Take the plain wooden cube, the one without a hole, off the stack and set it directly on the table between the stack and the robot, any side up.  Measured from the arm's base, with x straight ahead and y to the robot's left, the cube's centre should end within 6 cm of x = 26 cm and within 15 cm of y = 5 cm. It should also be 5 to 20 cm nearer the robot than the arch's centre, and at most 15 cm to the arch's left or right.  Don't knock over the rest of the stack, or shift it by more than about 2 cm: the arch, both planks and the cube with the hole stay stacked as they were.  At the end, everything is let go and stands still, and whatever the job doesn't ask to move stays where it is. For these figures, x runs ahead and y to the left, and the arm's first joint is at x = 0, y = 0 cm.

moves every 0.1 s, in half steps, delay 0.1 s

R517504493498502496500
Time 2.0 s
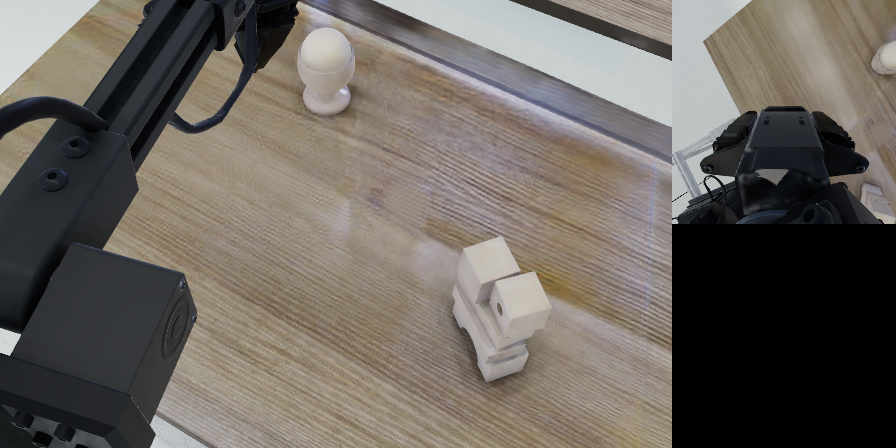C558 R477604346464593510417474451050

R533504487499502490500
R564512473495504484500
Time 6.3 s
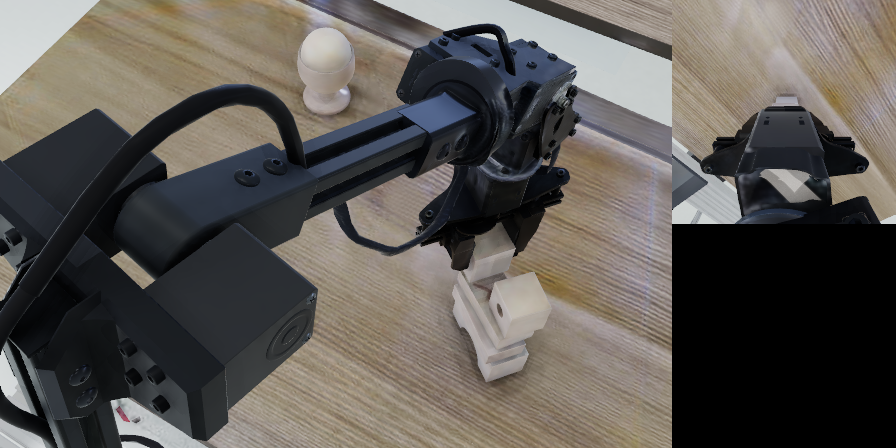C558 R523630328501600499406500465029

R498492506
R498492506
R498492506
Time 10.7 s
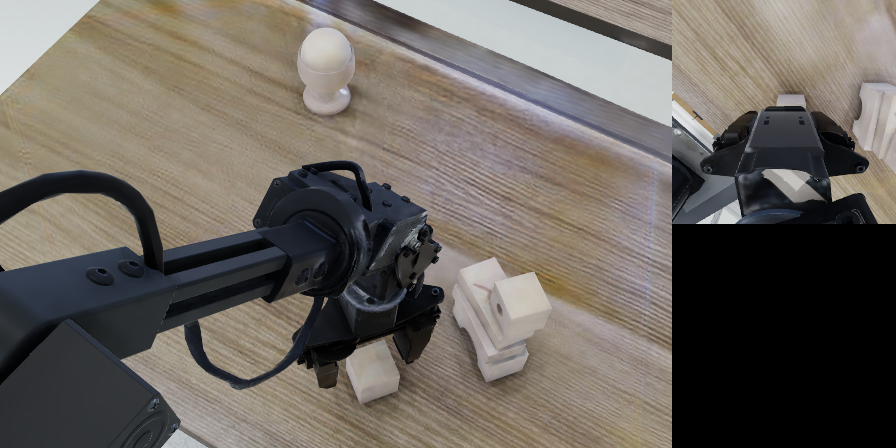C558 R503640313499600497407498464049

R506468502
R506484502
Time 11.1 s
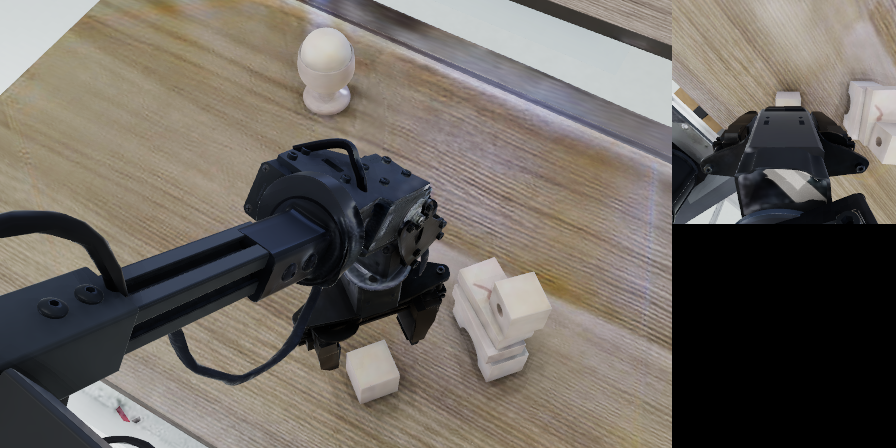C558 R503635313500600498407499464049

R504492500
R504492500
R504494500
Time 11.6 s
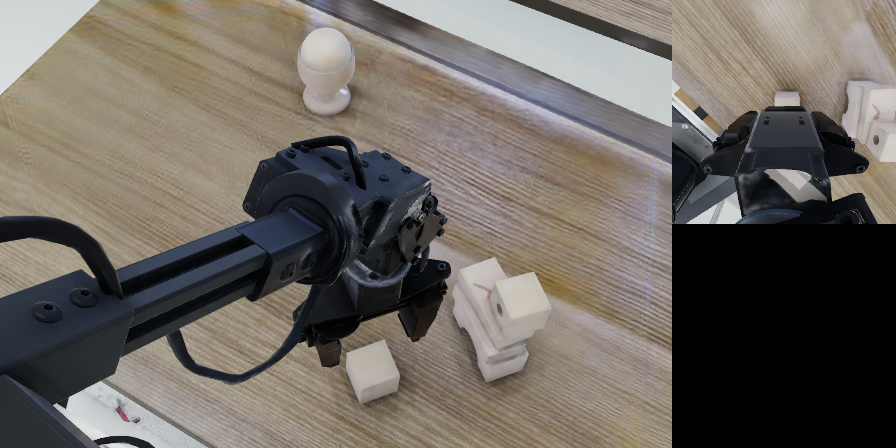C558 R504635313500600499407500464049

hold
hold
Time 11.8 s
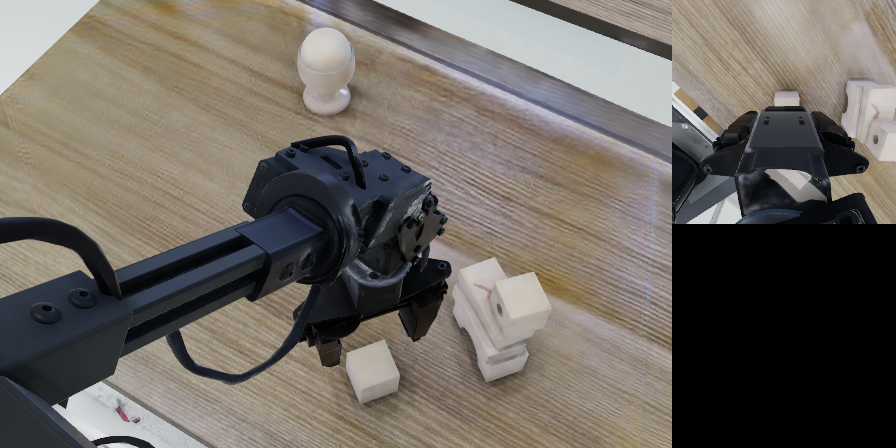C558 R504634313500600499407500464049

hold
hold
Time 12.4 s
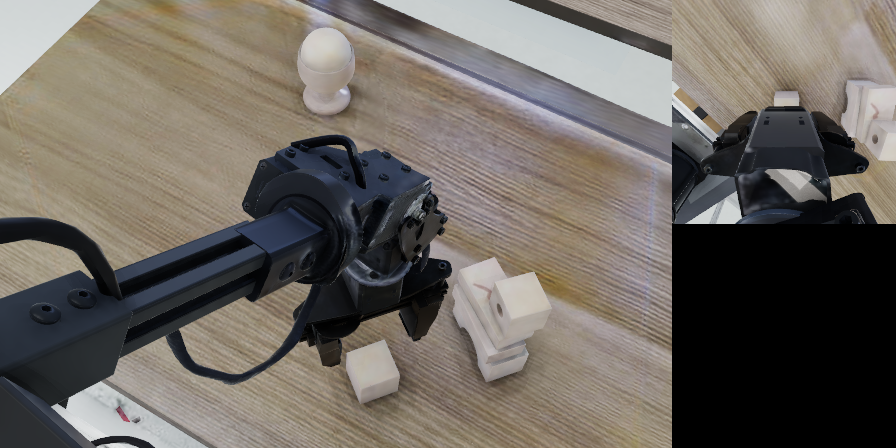C558 R504634313500600499407500464049

hold
hold
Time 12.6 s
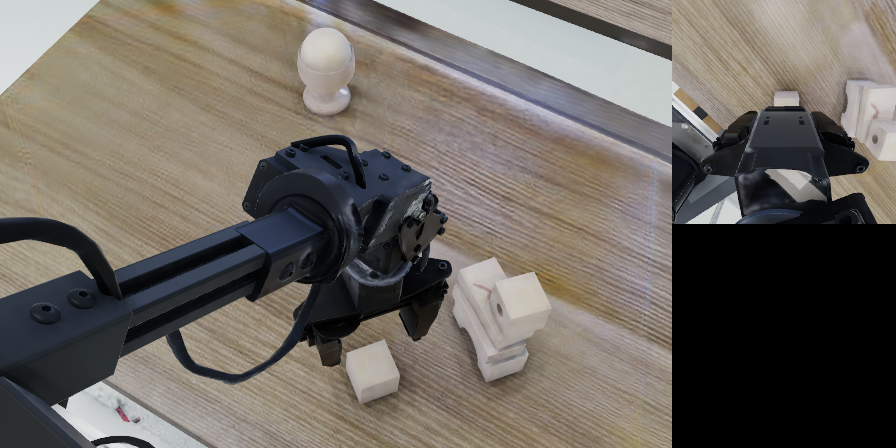C558 R504634313500600499407500464049

hold
hold
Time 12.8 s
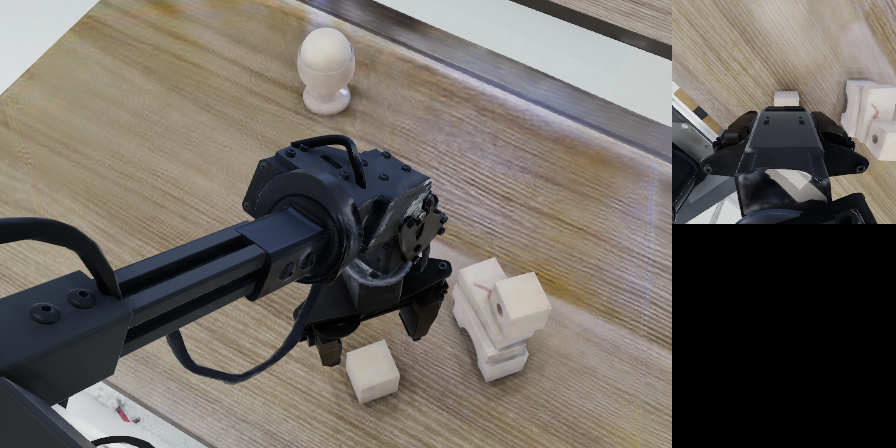C558 R504634313500600499407500464049

done
